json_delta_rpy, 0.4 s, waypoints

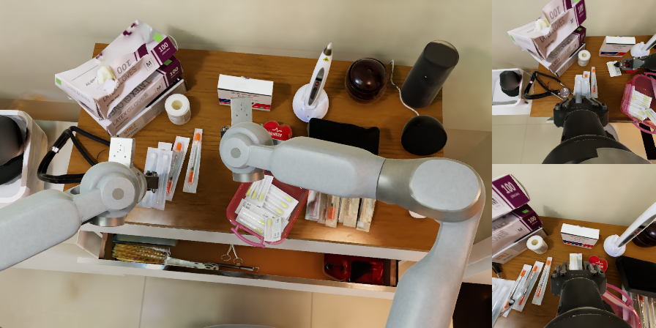R 577 18 64, 47 3 -88, 8 -100 1, 49. L 446 221 110, 38 -2 -93, -7 -100 0, 17. Camera 86 -5 1305, 31 1 -95, 3 -100 0

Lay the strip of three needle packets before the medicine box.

{"right": {"position": {"x": 2.3, "y": 1.0, "z": 62.0}, "rotation": {"roll": 0.5, "pitch": -0.6, "yaw": -0.2}, "grip": 0.21}, "left": {"position": {"x": 0.1, "y": 0.0, "z": 0.1}, "rotation": {"roll": 0.0, "pitch": -0.1, "yaw": 0.0}, "grip": 0.00}}
